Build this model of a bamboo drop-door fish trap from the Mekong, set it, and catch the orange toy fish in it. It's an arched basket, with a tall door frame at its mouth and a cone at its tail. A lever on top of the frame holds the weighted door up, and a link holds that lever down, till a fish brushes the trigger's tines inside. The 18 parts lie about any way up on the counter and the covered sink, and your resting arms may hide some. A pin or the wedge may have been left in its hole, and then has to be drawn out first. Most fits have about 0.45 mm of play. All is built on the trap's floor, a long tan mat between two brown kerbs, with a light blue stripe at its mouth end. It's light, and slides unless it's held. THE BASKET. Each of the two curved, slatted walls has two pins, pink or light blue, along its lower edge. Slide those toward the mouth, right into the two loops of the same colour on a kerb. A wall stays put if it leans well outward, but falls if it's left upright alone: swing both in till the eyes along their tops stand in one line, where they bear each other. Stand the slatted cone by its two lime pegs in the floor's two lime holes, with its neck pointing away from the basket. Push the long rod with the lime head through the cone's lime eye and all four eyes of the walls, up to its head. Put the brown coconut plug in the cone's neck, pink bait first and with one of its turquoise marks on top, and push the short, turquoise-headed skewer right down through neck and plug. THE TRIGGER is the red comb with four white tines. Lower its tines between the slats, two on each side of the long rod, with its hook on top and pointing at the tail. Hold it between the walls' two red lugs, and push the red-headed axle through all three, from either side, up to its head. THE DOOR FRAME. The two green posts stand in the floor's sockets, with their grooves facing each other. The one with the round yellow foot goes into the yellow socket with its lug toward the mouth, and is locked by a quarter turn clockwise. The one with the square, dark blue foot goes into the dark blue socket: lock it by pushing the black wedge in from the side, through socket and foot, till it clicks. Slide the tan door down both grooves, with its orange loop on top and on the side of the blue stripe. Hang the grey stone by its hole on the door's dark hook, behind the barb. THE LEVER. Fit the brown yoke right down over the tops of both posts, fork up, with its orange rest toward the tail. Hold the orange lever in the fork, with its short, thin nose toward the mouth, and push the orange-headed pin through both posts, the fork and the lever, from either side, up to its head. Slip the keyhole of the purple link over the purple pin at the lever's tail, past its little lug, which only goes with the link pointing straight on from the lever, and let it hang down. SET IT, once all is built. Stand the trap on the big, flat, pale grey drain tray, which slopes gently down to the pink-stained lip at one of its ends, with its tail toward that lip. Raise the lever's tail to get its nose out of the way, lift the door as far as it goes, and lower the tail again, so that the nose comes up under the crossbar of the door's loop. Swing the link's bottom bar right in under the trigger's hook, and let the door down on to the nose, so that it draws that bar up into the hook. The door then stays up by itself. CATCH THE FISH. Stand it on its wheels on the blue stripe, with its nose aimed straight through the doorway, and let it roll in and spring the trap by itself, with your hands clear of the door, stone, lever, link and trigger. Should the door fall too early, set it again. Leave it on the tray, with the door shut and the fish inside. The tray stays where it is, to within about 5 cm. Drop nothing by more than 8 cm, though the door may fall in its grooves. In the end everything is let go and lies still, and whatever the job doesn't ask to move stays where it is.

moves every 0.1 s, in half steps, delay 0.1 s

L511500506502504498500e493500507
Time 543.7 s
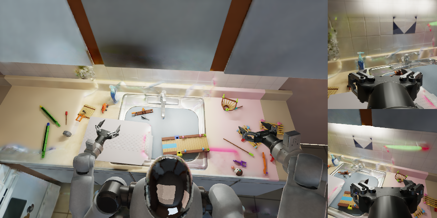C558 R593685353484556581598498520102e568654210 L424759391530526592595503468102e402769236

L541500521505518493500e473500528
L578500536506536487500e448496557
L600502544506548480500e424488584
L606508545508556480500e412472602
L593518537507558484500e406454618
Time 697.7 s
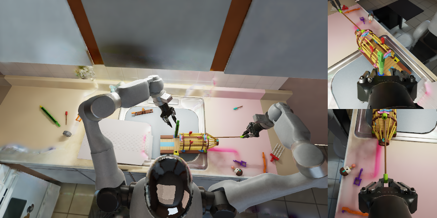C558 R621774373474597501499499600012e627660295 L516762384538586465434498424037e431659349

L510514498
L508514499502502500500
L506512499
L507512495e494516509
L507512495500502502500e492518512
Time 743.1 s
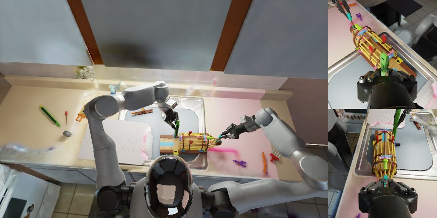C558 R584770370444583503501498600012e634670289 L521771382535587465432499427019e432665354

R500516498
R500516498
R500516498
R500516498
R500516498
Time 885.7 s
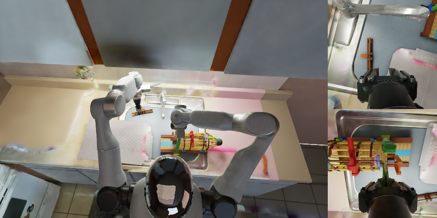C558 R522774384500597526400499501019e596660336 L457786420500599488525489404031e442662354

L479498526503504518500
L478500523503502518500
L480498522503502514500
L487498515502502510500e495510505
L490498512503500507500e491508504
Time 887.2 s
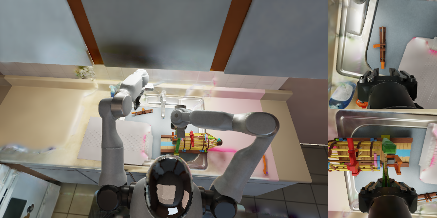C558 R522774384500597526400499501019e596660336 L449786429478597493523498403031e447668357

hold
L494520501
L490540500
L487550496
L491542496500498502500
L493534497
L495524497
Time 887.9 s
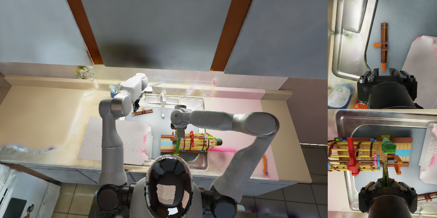C558 R522774384500597526400499501019e596660336 L446794429477597493524499403031e446672360

L495518497
L496516499
L497518496
L498516498
L498516498
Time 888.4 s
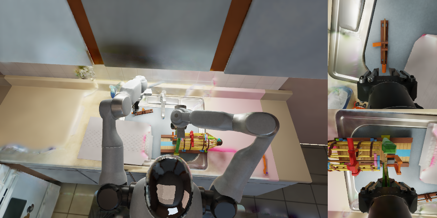C558 R522774384500597526400499501019e596660336 L445799429477597493524499403031e445674361

L498516498
L498512500
L500506500e488506502
Le490504502
L502500500500500498469
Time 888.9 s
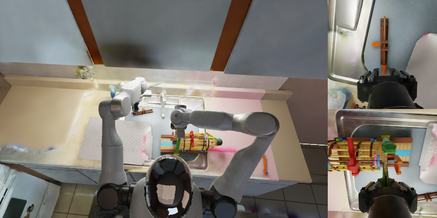C558 R522774384500597526400499501019e596660336 L444801428477597493524499403031e444676361

L502500500500500500469
L502500500500500500479
L500500500500500500488
L500500500500500500488
L500500500500500500488
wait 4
R502502500498500500520
R502502500498500500520
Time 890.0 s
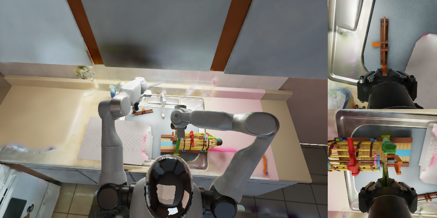C558 R522774384499597526400499501019e596660336 L445801428478597493524499403013e444676361

R500502500500500500517
R500498500500500500506
hold
hold
hold
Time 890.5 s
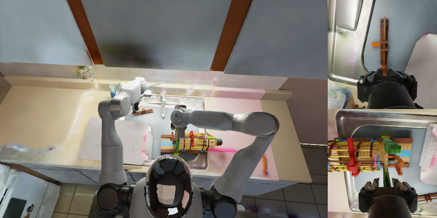C558 R522775384499597525400499501038e596660336 L445801428478597493524499403013e444676361

R501484496 L500484500
R500468492 L500468500
R498448488503496504500 L500442502
R495440483505492505500 L500428500
R494434479508486511500 L505418495502508500490
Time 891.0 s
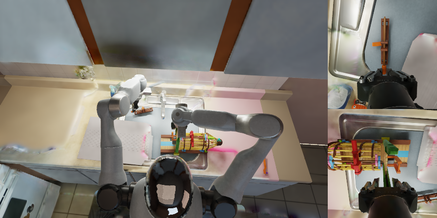C558 R522768382498597525400498500038e599658332 L445794428478597493525498403013e443671359

R491434473509480515500 L508418488504514499490
R490438471512476520500e568494428 L514428475506522499490
R488440470512472522500e573506425 L518440464507530497490
R492444467512472522500 L525450450507536497490
R488444468513472524500 L526454444506538497490
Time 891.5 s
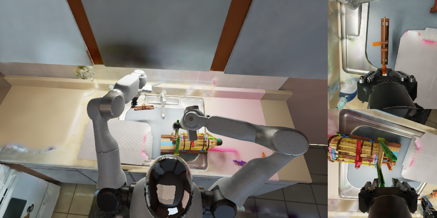C558 R520752375477592531404484479038e614658317 L447775424478598503506504400013e440655348

R487444466513472524500 L532456431504538497490
R488442468515472524500 L533452425504538497490e450446428
R489450474512476520500 L533458425502534498490e449458434
R492458477509480517500e538534454 L533466429500528498490
R492464479509482515500e531530460 L530468433500526500490
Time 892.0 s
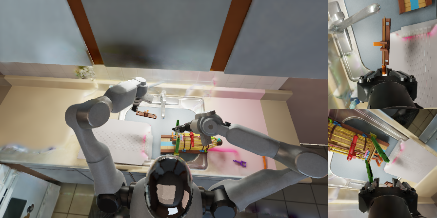C558 R516739368452582532416470454038e630670303 L454763409483598513475509404013e431641331

R497478486506490509500 L518478458500516500490
R495478487506486511500 L516480456500518500490e467490466
R490472481509478515500 L521472447500526500490e459488457
R493474483507482515500 L524472447500524498490
R489482486509480515500e520534476 L517482462500528502490
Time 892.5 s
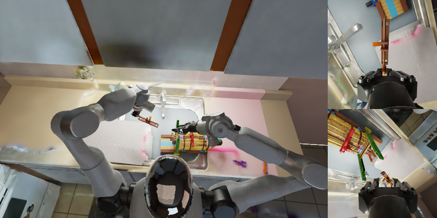C558 R515732364439574529428465440038e637679296 L460756397486598517457509410013e425636321

R487486486514472518500e518536476 L511488471501536504490
R487498486514470518500 L504498491503540504490
R488506490513472516500 L496508509503538504490
R486508492514470518500 L501506506501536504490
R487506494514470518500 L510498498499536504490
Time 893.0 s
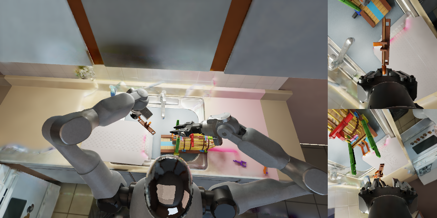C558 R511730361423560520452466419038e641688293 L461755395489597523430509429013e421635315

R489508494513472516500e502504500 L528480478499534504490
R489506494513472516500e497492505 L542464464499530504490
R496506499508482509500 L533472471499520504490
R496506501505488507500 L529474472499514504490
R491504498508484509500 L535468461497516505490
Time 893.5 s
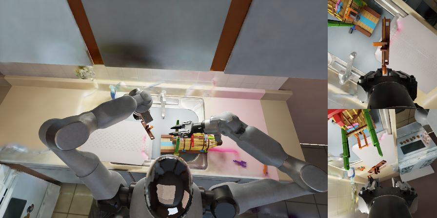C558 R508731360413548508476471407038e642691294 L468750390491597524415505448013e421633311

R491506496508480511500 L546460455498518502490
R494506499505488507500 L531472470498512502490
R496508499505488507500e493488516 L531474470498512502490
R493506495510482508500e490486522 L536468465496516503490
R494506499509482506500 L540464464498516502490
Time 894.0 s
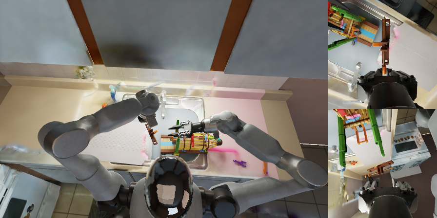C558 R506731359408540499491477403038e641691297 L477742380492597522409502459013e422631306

R494504501505488505500 L528474474500510502490
R494506499505488505500 L523480479500508502490e496502499
R493506497507486507500 L519484480498508502490e493504503
R494506499505488507500 L517486483498508500490
R496504499505490505500 L514486487498506500490
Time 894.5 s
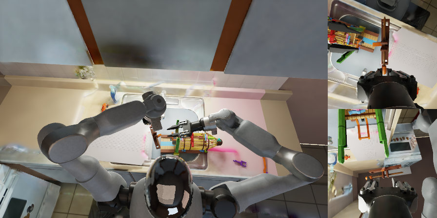C558 R505732359407535490505483401038e639690302 L483736374492597522405499468013e423630304

R498504498505492503500 L512488490
R496502499503492504500 L511488492500504502490
R498502498 L507492495
R493504497507486505500 L504496499
R489504494512476512500 Le491504506
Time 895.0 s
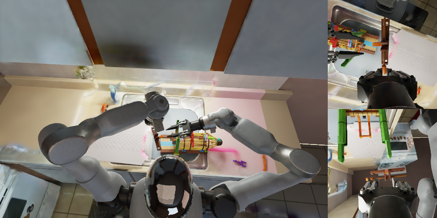C558 R504732358407532484513487402038e637690306 L486734372492597522404498471013e423630303

R492508500508484509500 Le489506506
R494508501505488505500
R493502497507484507500
R494504499505490505500
R498504502
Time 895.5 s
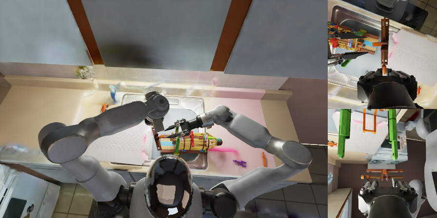C558 R502733357408527472528496404038e634690313 L486734372491597522404498471013e423630304

Re498492500
Re496490501
hold
hold
hold
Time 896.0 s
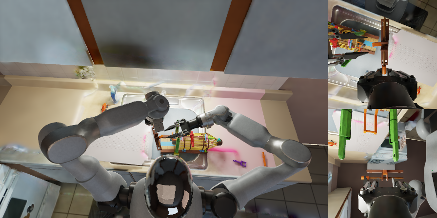C558 R502733357408526472528497404038e634690315 L486734372491597522404498471013e423630304

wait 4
R496504499498500509500
R492508500495500515500
R474516493494500513500
R464514491496500509500
R464510484497498507500
R471508485
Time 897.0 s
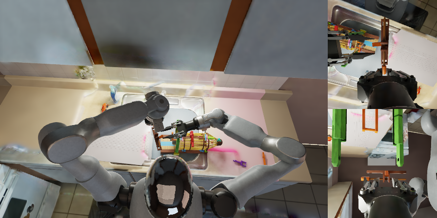C558 R497735357405517472528497404038e632693318 L486734372491597522404498471013e422630304

R475506486
R479504488e488488512
R484504491e490488510
R488504492
R488502492
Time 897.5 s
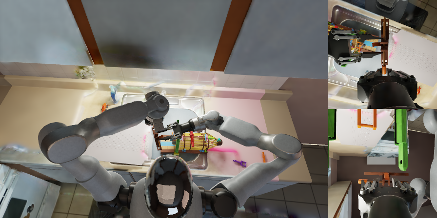C558 R491736355405516472528497404038e630692322 L486734372491597522404498471013e422630304

R488502492
R486502492
R491502494
R495502495
R497502496
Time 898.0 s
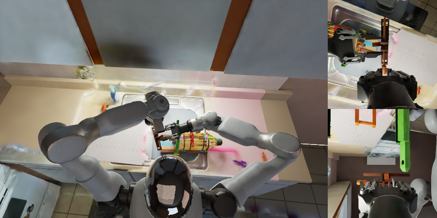C558 R489736354405516472528497404038e629691323 L486734372491597522404498471013e422630304

R499500496498500500462
R499500496498500500462
R499500496500500500473
R500502498500500500478
R502500498500500500477
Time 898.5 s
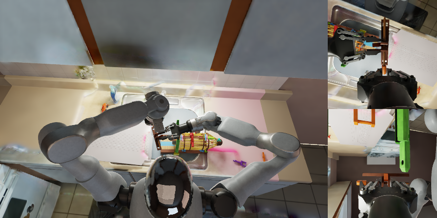C558 R489736354405516472528497404024e629691323 L485734372491597522404498471013e422630304

R502500498500500500477
hold
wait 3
L497500507
L496500513
L494500520
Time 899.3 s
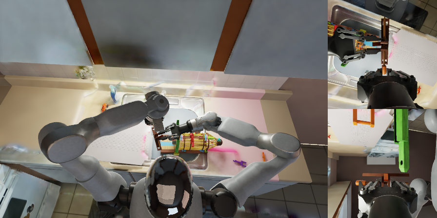C558 R489736354405515472528497404024e629691323 L485734373491597522404498471013e422630305

L492500524
L491500528
L491500528
L491502528
L491502528
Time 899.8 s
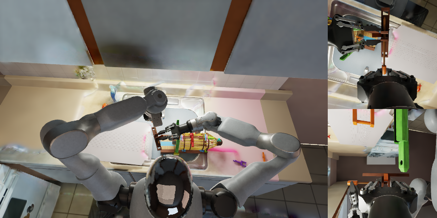C558 R489736354405515472528497404024e629691323 L484734379491597522404498471013e422631308

L491502528
L491500528
L491500528
L491500530
L490502530
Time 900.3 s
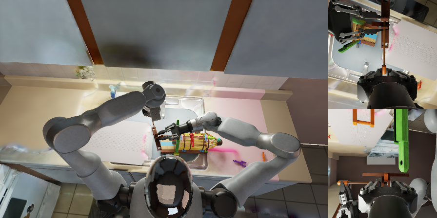C558 R489736354405516472528497404024e629691323 L482734386491597522404498471013e423633312

L490502530
L493500518
L495500515
L495502517
L493502518
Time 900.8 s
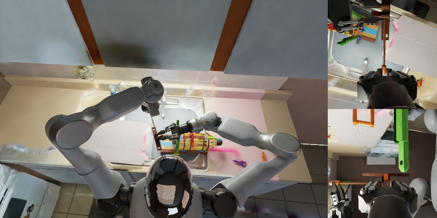C558 R489736354405516472528497404024e629691323 L480734392492597522404498471013e423634315

L494502513
L494500511
L494502513
L495502515
L494502511
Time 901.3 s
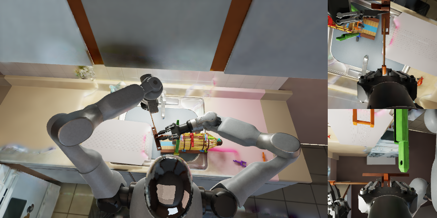C558 R489736354405516472528497404024e629691323 L479734395492597522404499471013e423635317

L495502505
L498502500
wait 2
L505494513509502496490
L511486528517502495490
L515476538525504493490
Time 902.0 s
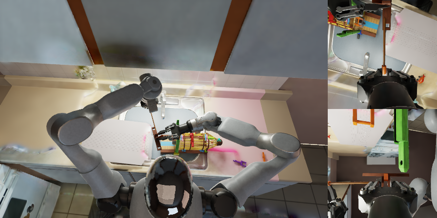C558 R489736354405516472528497404024e629691323 L479733399493596527404501471013e422635316

L519472545531506492490
R515484505 L517472537533508494490
R530470510 L514476530532512498490
R550468527502508498490 L522480508527516503490
R559474534501512496490 L531484494522516506490
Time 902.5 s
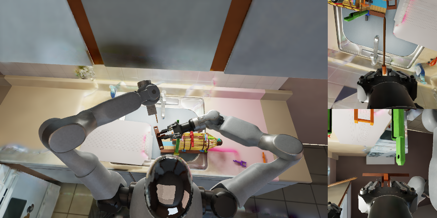C558 R493733355405516472528497404024e631691320 L484726409501585553403513481013e419634311

R564488537503516493490 L538496476512518510490
R565502541502518491490e526490442 L538506464502516512490
R553504533503516493490e518490454 L531508468498512511490
R546510528503516493490 L521514470494510511490
R542516527503514493490 L514520469490508512490
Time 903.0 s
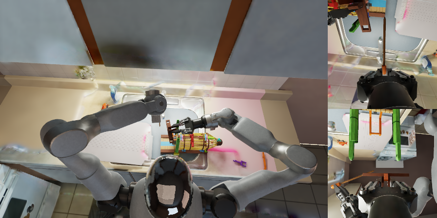C558 R507732363404522484515497401024e637689307 L492726404502582558400506494013e422632308

R537516524501512496490 L513520471490508510490
R530512521501512496490 L508516478493506507490
R519506515502508498490 L504508489497502505490
R514504510502504498490 L502510487495502505490e493508518
R514506510500504498490 L502512487495504505490e490510520
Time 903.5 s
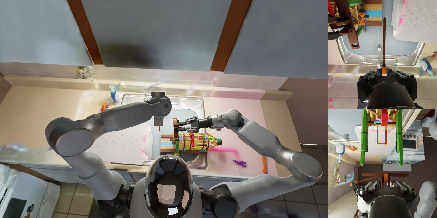C558 R515735368404526493506498400024e640691300 L494729399498585552400499499013e426631310

R516506511500506498490 L502510489494504503490
R514506510500506498490 L502508489496502503490
R514504508502506498490 L500508490496502503490
R511504506 L500508490497502505490
R511504506500504498490e500494492 L500510490495502505490e495508517
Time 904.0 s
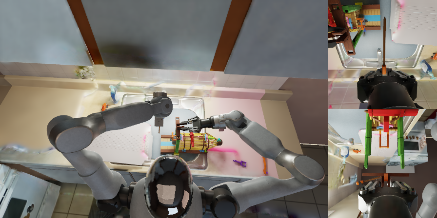C558 R518736370404528497502499400024e641692298 L494732396497587549400496501013e425632312

R509504506 L502508491e492510520
R505502505 L502504498
hold
hold
hold
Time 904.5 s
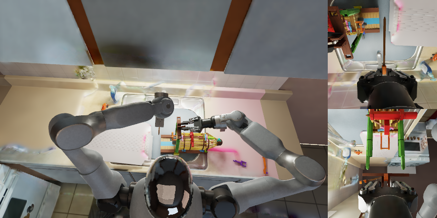C558 R519737371404529499501499400024e641691297 L495733395496588547400495502013e424633315

R498502500
R494506501502500500490
R496510501
R497516496
R499512496
R499512496
R500514498
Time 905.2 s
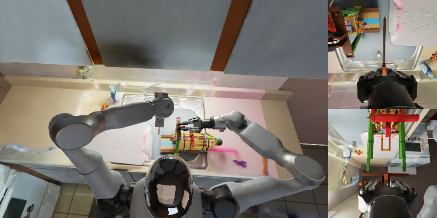C558 R519739371404529499501500400024e641692298 L495733395496588547400494502013e424633315

R500512498
R500512498
R500512500
R500510500
R500512500
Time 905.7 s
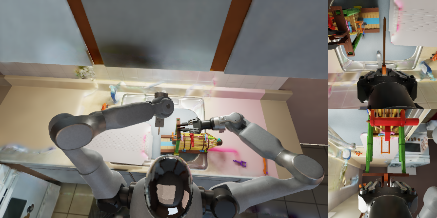C558 R519741371404529499501500400024e641692298 L495733395496588547400494502013e424633315

R500514500
R500516500
R500514500
R500516500
R500514500
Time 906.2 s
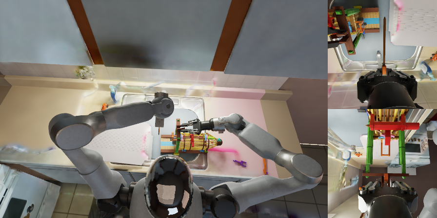C558 R519744371404529499501500400024e640692299 L495733395496588547400494502013e424633315

R500516500
R500516500
R500516500
R500514500
R500514500
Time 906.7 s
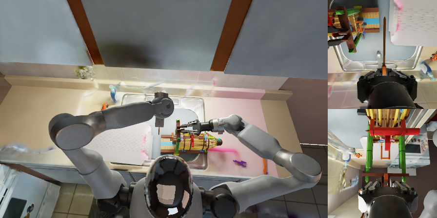C558 R519747371404529499501500400024e640693300 L495733395496588547400494502013e424633315

R500514500
R500516500
R500516500e495492507
R502514500e495490507
R502512500
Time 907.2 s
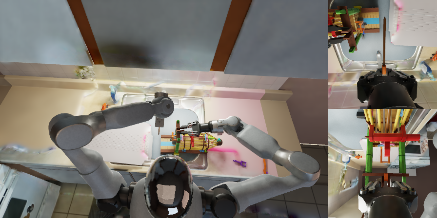C558 R519750370404529499501499400024e640693301 L495733395496588547400494502013e424633315

R502512500
R502510500
R502510500
R502510500
R502510500
R502510500
R502510498
R502510498
R502510498
R500506498
R500502498
hold
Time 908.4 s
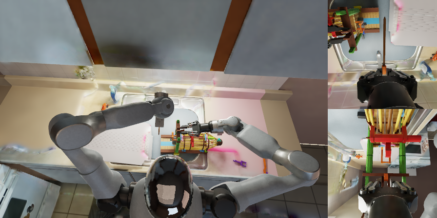C558 R519750371404528499501500400024e640692302 L495733395496588547400494502013e424633315

hold
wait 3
R500502498500500498519
R500502500500500498519
R500500500500500500517
R500498500500500502505
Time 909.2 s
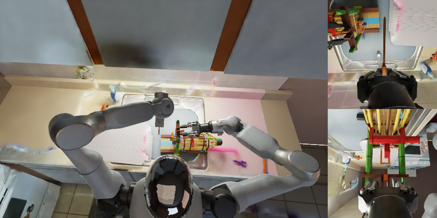C558 R519751370405530499501499400039e640692301 L495733395496588547400494502013e424634315

R500498500
hold
hold
R516496501 L499502525502500491490
R531490500 L497504549507498482490
R540486507500506498500 L494508564508494476490
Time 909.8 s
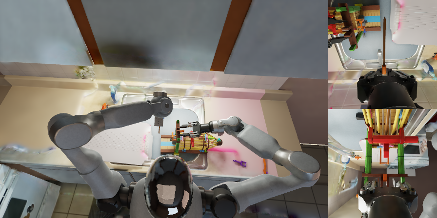C558 R521750370404529498501499400041e640692300 L495733398500587549400498502013e422635316

R538484509499508496500 L497506570509496474490
R530486507501506496500 L495506560508496478490
R522488508500510492500 L495506560508496478490e478518512
R518488509498516490500 L499506567510496476490e478520514
R514484510498516490500 L491506571508494478490
